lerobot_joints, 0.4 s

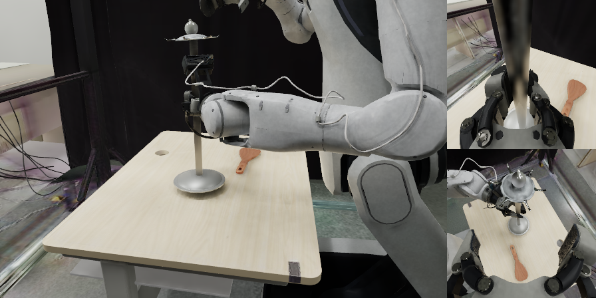R joints -41 -31 68 -137 -2 -2 68, 340 -79 477, 38 74 -55, 90 -43 3, 120. L joints 91 -74 -71 -103 80 -35 -1, 392 13 250, 55 -83 -7, -83 -55 1, 14. Camera 161 845 450, 17 -92 -36, -98 -18 0
{"right_j1.pos": -41.1, "right_j2.pos": -30.8, "right_j3.pos": 68.4, "right_j4.pos": -136.9, "right_j5.pos": -1.9, "right_j6.pos": -1.9, "right_j7.pos": 67.8, "right_grip.pos": 100, "left_j1.pos": 91.4, "left_j2.pos": -74.4, "left_j3.pos": -71.1, "left_j4.pos": -103.3, "left_j5.pos": 79.6, "left_j6.pos": -35.3, "left_j7.pos": -0.7, "left_grip.pos": 11}

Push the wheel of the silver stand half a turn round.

{"right_j1.pos": -20.6, "right_j2.pos": -43.8, "right_j3.pos": 48.5, "right_j4.pos": -138.1, "right_j5.pos": -12.9, "right_j6.pos": 16.5, "right_j7.pos": 76.9, "right_grip.pos": 100, "left_j1.pos": 98.2, "left_j2.pos": -67.5, "left_j3.pos": -77.2, "left_j4.pos": -107.8, "left_j5.pos": 77.1, "left_j6.pos": -38.3, "left_j7.pos": 4.5, "left_grip.pos": 0}
